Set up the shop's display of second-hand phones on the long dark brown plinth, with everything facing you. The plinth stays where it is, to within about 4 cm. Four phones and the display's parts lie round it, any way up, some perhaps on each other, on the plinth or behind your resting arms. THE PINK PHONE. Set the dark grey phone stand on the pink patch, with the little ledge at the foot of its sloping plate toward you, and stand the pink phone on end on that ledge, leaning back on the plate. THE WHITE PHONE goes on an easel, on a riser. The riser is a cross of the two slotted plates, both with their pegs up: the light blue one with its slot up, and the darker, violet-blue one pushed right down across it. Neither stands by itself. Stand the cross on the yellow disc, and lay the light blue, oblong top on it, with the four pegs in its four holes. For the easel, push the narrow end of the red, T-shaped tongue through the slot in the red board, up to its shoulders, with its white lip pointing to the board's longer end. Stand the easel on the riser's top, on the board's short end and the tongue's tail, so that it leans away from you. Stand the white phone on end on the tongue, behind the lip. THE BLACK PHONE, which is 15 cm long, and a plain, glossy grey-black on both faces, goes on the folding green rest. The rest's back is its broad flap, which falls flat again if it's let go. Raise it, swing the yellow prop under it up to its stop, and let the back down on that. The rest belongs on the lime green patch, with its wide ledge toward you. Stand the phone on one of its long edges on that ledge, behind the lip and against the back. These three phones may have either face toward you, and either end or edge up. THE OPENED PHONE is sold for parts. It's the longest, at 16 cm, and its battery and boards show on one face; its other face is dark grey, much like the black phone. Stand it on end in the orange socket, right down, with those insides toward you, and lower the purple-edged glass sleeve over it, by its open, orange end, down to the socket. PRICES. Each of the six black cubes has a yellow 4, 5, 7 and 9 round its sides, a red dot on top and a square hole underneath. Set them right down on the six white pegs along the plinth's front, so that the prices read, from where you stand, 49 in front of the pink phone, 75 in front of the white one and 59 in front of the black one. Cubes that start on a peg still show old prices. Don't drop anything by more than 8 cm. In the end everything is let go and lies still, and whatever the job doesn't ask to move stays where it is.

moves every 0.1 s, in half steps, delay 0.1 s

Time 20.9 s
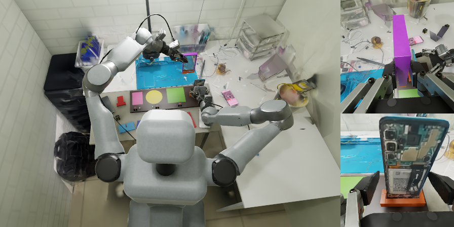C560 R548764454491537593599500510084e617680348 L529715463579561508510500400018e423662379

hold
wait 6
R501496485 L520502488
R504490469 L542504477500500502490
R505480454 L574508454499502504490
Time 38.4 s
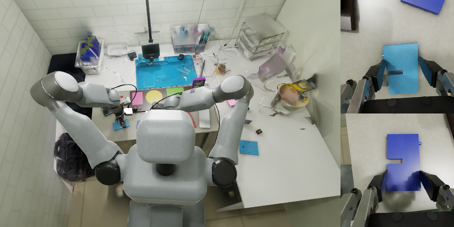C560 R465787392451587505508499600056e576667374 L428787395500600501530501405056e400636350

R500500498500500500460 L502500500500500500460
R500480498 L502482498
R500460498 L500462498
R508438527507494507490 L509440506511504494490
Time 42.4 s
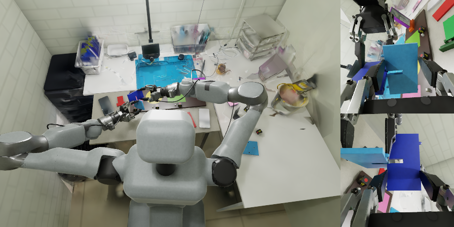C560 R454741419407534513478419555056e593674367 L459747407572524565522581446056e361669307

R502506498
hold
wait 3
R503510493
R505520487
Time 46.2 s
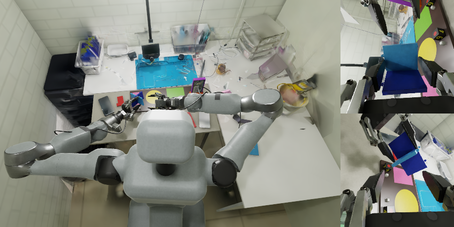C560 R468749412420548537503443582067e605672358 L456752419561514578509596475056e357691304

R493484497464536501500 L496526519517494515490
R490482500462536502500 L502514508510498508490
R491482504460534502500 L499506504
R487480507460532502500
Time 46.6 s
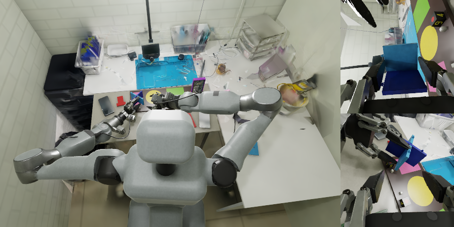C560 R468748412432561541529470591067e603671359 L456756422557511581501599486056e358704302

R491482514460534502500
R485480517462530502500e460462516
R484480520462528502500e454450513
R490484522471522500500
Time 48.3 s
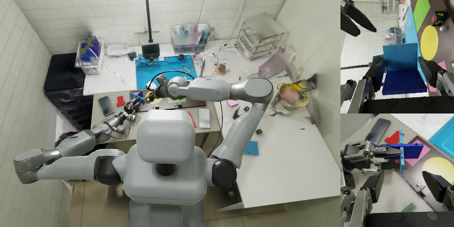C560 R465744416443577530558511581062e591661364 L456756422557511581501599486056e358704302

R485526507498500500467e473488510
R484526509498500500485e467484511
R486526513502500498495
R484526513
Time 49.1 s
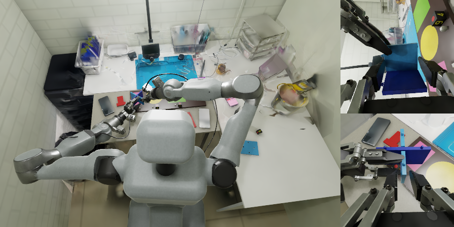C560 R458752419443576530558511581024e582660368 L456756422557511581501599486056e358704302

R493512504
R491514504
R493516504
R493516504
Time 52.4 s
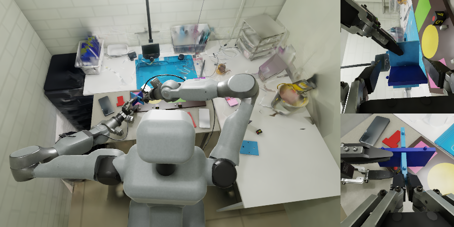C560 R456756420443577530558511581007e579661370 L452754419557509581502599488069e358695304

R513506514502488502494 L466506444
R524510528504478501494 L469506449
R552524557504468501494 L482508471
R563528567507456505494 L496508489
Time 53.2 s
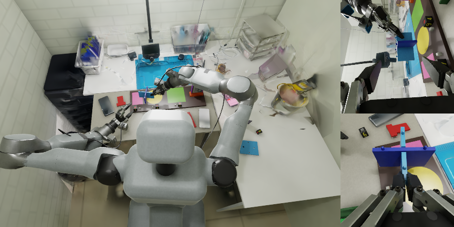C560 R473763436430572502507504600007e580672373 L446754408557510581501599487069e359675309

R548540568509474502494
R528550545504492501494
R507532513
R501512504
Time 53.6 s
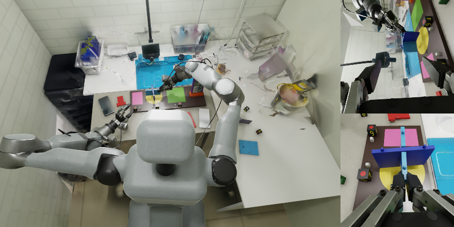C560 R481771446430571493490500599007e572683378 L446754408557510581501599487069e359675309

hold
hold
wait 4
R498506500
R500512500
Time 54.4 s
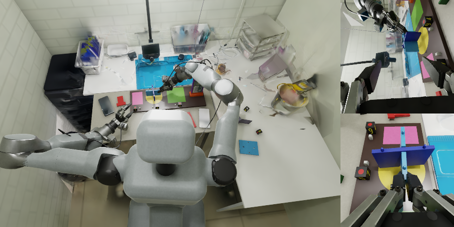C560 R481772447430571493489500599007e571684379 L446754408557510581501599486069e359675309

R502518500500500498494
R502514500
R502514500
R502518502e508518498
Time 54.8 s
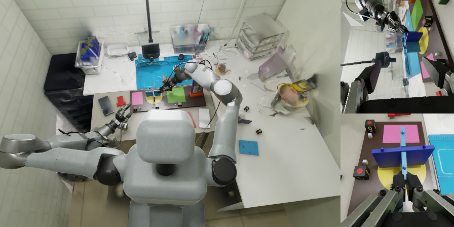C560 R481773447430571493489500599007e570686379 L446754408557510581501599486069e359675309

R502522500e508522498
R500510500
R502504502
R502502502
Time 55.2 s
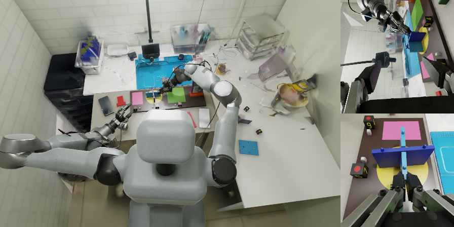C560 R481776447430571492489500599007e571688379 L446754408557510581501599486069e359675309

hold
R502502500
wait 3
R502502500500500500519
R500500500500500500519
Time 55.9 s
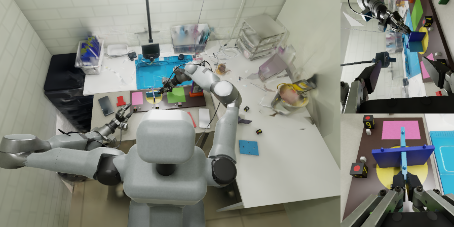C560 R481776447430571493489500599008e571688379 L446754408557510581501599486069e359675309

R500500500500500500515
hold
hold
hold
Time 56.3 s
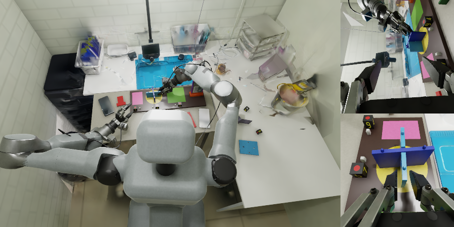C560 R481776447430571493489500599024e571688379 L446754408557510581501599486069e359675309

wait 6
R515488501500500500540
R527474503500500500540
R545456499502502500540
R554448493502502500523
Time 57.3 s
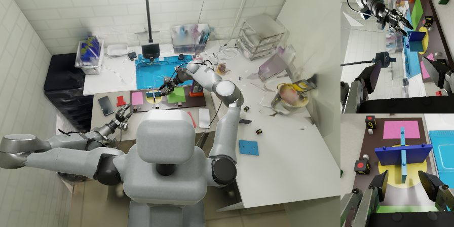C560 R485773447430571493490500599060e575686377 L446754408557510581501599486069e359675309

R550474447501502496512
R540502404501504494500
R529516372497500495500
R526516368497500496500
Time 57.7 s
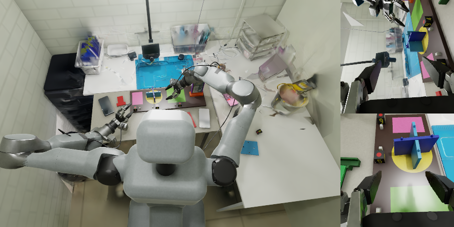C560 R495770436432573497494498600077e590676370 L446754408557510581501599486069e359675309

R527516374497502496500
R529516374497502495500
R527514382499502494500
R526512389499502496500
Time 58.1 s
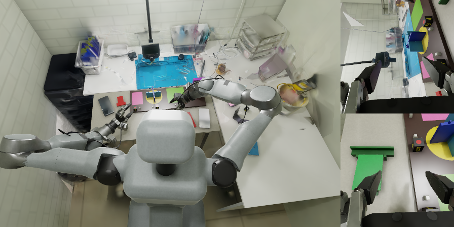C560 R502773412434575499497499600077e605671358 L446754408557510581501599486069e359675309

R521508412
R513506434498500498500
R506502470
R502500489
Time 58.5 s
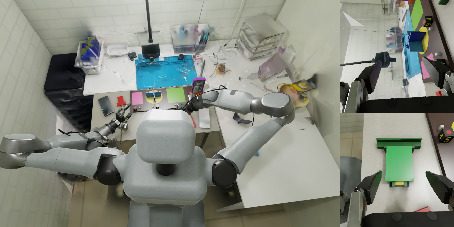C560 R506775397436576499498500600077e613669349 L446754408557510581501599486069e359675309

hold
hold
R490514500
R480528500
R474530495
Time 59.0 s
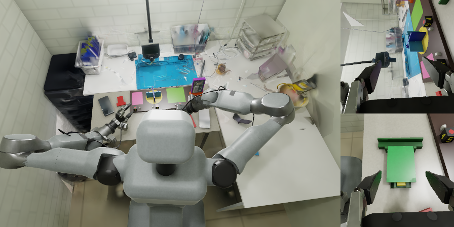C560 R505777397436577499498499600077e612669350 L446754408557510581501599486069e359675309

R480522500
R482516502
R486514501
R486512501
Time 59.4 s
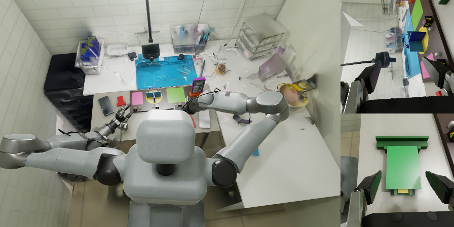C560 R501782396436577499498500600077e609672354 L446754408557510581501599486069e359675309

R488510500
R488510500
R488510500
R490508500
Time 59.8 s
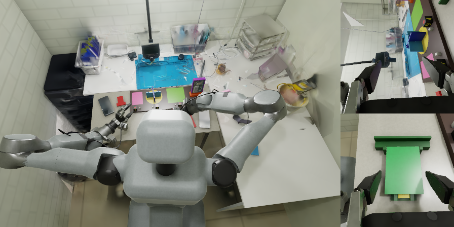C560 R499784396436577499498500600077e608673356 L446754408557510581501599486069e359675309

R494502501
R496500501
R496500501
R496500501
R496498501
hold
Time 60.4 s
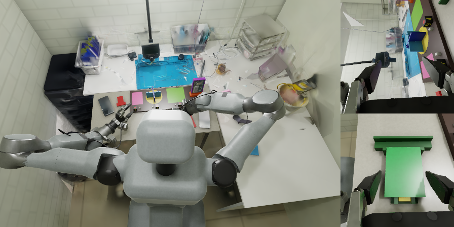C560 R498785396436577499498500600077e607674357 L446754408557510581501599486069e359675309

hold
hold
R500500500500502500460 L500500500500500500481
R500500500500502500460 L500500500500500500481
R502500498500500498460 L500500500500500500487
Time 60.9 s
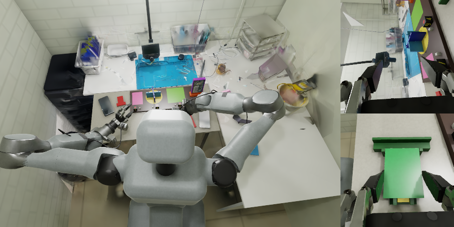C560 R498785397436577499498500600063e607674357 L446754408557510581501599486059e359675309

R502500500500500498460
R502502500500500500460
R502502500500500500460
hold
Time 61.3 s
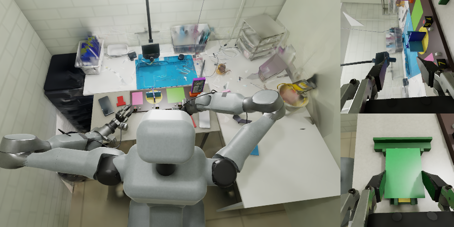C560 R498785396436577499498500600060e607673357 L446754408557510581501599486051e359675309

R502498500500500488490
R502494500501500477490
R502486500503498463490
R502482500500498451490
R498478500501498445490
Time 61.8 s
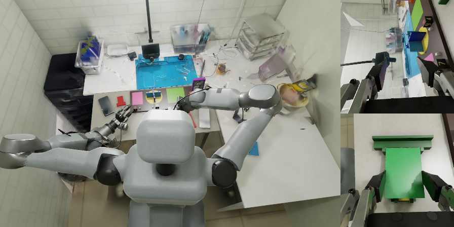C560 R498783396453588499499500600060e599665360 L446754408557510581501599486051e359675309

R494476499503498444490
R494474499503498454490e360408514
R492470502501498467490e371412498
R503456514505500483490
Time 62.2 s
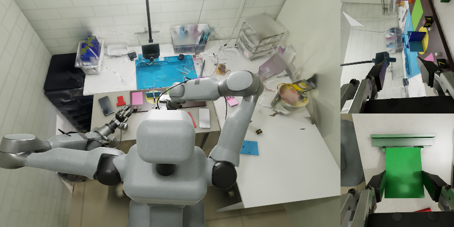C560 R497779394487599498498502600060e575649365 L446754408557510581501599486051e359675309

R501444516505500495490
R500440508e478442460
R495438505e471438457
R502438508
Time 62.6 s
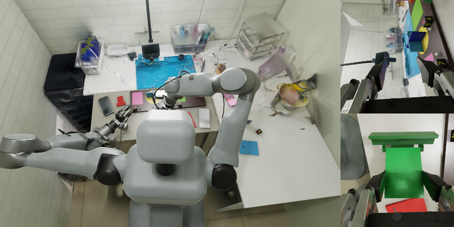C560 R497768395492600499498501600060e567638360 L446754408557510581501599486051e359675309

R501440506
R499442506504494501490
R498440509508486500490e485454454
R497456507518468498490e480454453
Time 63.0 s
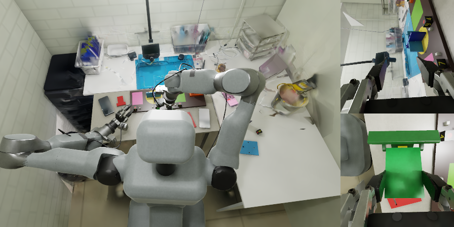C560 R498757396492600500495499600060e566630353 L446754408557510581501599486051e359675309

R506474507525454495490
R508486498523450493490
R504484499524450495490
R502482500525450495490e536494478 L514496499489502504500
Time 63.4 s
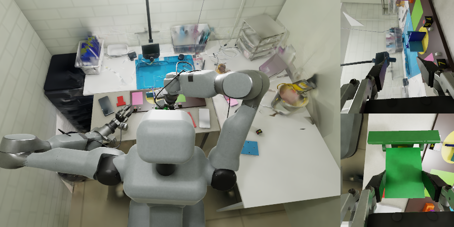C560 R499752397494599515463484591060e564623345 L446754408557510581501599486051e360674309

R502482498525448495490e548500484 L526492499479504508500
R497484495522448498490 L555474497468506515500
R499484494522448498490 L568470494457508519500
R504484499525450495490 L584456491455512519500
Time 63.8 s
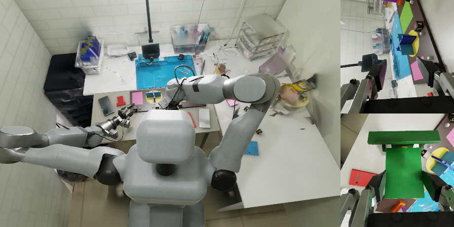C560 R500749398489595529431471566060e571622341 L451754408556533576493593465051e364661311

R505486497525450495490e542500477 L584458493453510522500
R505486497524450495490e549506478 L587454495453512522500
R501486496522450496490 L586454499455514521500
R504486497524450495490 L578458504456512523500
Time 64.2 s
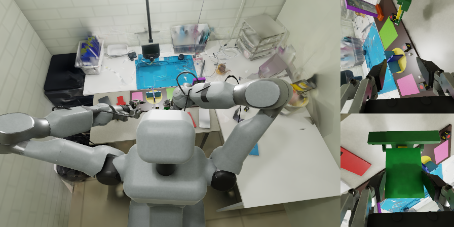C560 R501746399479589541411465529060e579621335 L466749405552567552477570433051e374644316

R506484499524450495490 L577462507454510524500
R507486496524450495490 L575462507454510524500e611436596
R506484499524450495490 L573464510454510524500e616456599
R507486496524452495490 L572464514455508521500
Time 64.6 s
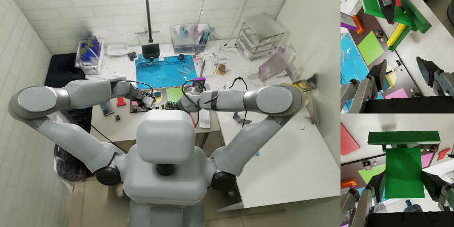C560 R502743399465582546406468486060e587622329 L481742403541589519462535414051e395629333

R506486499524452495490 L568466515455506521500
R508486498522452496490 L554474515466504515500
R509484502524452495490 L542482518478502511500
R509484502524452495490 L518492511489500504500
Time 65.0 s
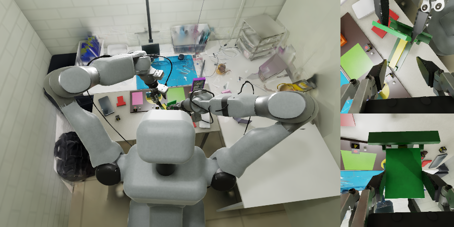C560 R503740399451575544418478447060e595625324 L493737403529595489456503410051e416626350

R507484503524452495490 L508496509e498512513
R508484509524454497490
R508484509522456498490
R508486509516468499490
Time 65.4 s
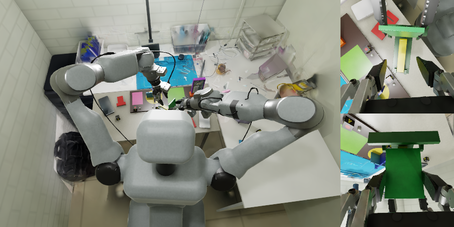C560 R504737398439570536443493418060e603629321 L495736404528595487456500410051e419627353

R506490509512478498490
R503494505506488499490
R501496506
R499496504
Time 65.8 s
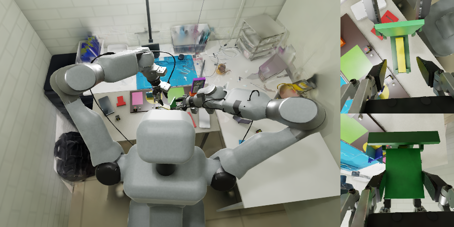C560 R505736399435569532456499410060e605631321 L495736404528595487456500410051e418627353

R498496502
R498496502
R498496502
R498496502
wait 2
L505520497497500495481
L511538496494498489481
L509536494492498491487
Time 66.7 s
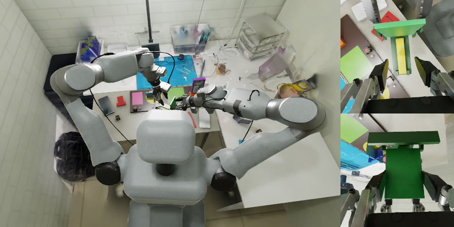C560 R505735399435569532456499410060e605631321 L496738404530594486456501410040e418629354

L508528490
L511524494
L511522494
L507516493
